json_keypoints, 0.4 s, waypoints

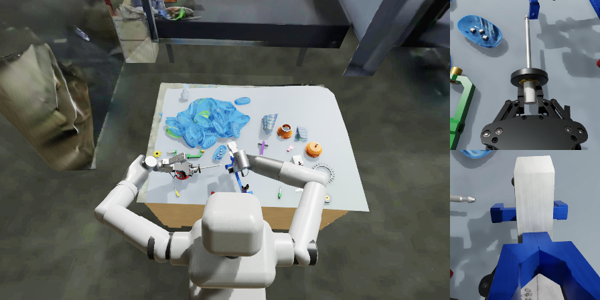R 454 -29 62, 27 7 -96, 32 -95 2, 14. L 459 198 55, 19 -84 -52, -98 -21 -2, 16. Camera -122 19 1243, 51 1 -86, 3 -100 1
{"right": {"points": [421.6, -37.3, 176.9, 448.9, -12.5, 61.4, 459.8, -44.5, 62.1]}, "left": {"points": [436.2, 298.2, 116.4, 441.8, 194.1, 54.2, 476.8, 201.8, 55.0]}}

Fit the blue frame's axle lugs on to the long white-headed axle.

{"right": {"points": [425.7, -33.6, 173.2, 455.8, -16.7, 57.8, 460.7, -36.0, 58.0]}, "left": {"points": [437.1, 287.7, 102.1, 449.7, 185.3, 39.9, 469.3, 189.5, 40.3]}}
